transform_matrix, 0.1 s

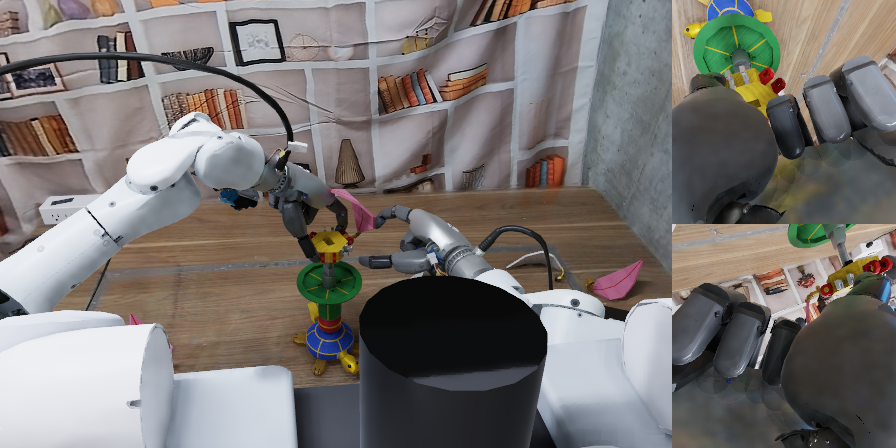R 469 -55 266, 39 71 -59, -91 39 -14, 66, tips -40 -136 230, -38 -213 230, -7 -148 128, 12 -151 122, 32 -151 116. L 503 24 250, -5 -3 -100, 87 -50 -3, 59, tips -48 136 234, -50 208 233, -12 147 136, 10 150 133, 29 151 125. Camera -204 71 813, 80 -8 -59, -10 -99 0
right matrix: -0.132 -0.910 0.394 0.469 -0.589 0.391 0.707 -0.055 -0.798 -0.139 -0.587 0.266; gripper: 0.066; thumb: -0.040 -0.136 0.230; index: -0.038 -0.213 0.230; middle: -0.007 -0.148 0.128; ring: 0.012 -0.151 0.122; little: 0.032 -0.151 0.116
left matrix: 0.497 0.866 -0.050 0.503 0.866 -0.499 -0.033 0.024 -0.053 -0.027 -0.998 0.250; gripper: 0.059; thumb: -0.048 0.136 0.234; index: -0.050 0.208 0.233; middle: -0.012 0.147 0.136; ring: 0.010 0.150 0.133; little: 0.029 0.151 0.125

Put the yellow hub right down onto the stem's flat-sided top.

right matrix: -0.084 -0.924 0.372 0.459 -0.554 0.354 0.753 -0.034 -0.828 -0.143 -0.542 0.288
left matrix: 0.498 0.866 -0.045 0.503 0.866 -0.499 -0.038 0.024 -0.056 -0.020 -0.998 0.247; gripper: 0.017; thumb: -0.049 0.135 0.234; index: -0.050 0.207 0.233; ring: 0.010 0.149 0.133
